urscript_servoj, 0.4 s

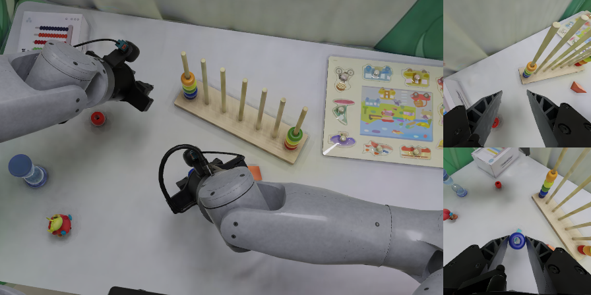R joints -35 -53 1 -127 109 36 -66, 302 43 137, 37 33 -87, 66 -75 0, 28. L joints -14 -31 39 -110 -106 29 19, 451 171 156, 43 -25 -87, -51 -86 0, 43. Camera 81 -39 1092, 28 4 -96, 16 -99 0
servoj([-0.6120, -0.9228, 0.0246, -2.2137, 1.8977, 0.6240, -1.1571]) # right
rq_move(165) # right
servoj([-0.2365, -0.5419, 0.6798, -1.9233, -1.8470, 0.5144, 0.3281]) # left
rq_move(115) # left

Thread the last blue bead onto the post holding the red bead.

servoj([-0.5297, -0.7924, 0.1309, -2.2792, 2.0691, 0.6465, -1.1968]) # right
rq_move(255) # right
servoj([-0.1768, -0.4752, 0.7068, -1.9482, -1.8554, 0.4262, 0.4160]) # left
rq_move(113) # left
